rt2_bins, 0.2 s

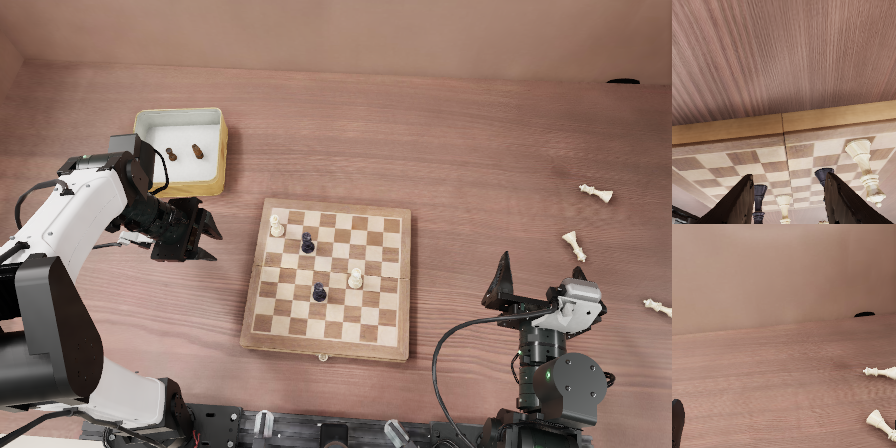R 245 -281 188, 99 -12 -4, -12 -99 -7, 96. L 279 225 94, 3 -46 -88, 99 -9 9, 36. Camera 2 -6 809, 42 3 -90, 7 -100 0

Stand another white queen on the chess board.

0 128 128 128 128 128 128 1 102 159 123 173 120 115 161
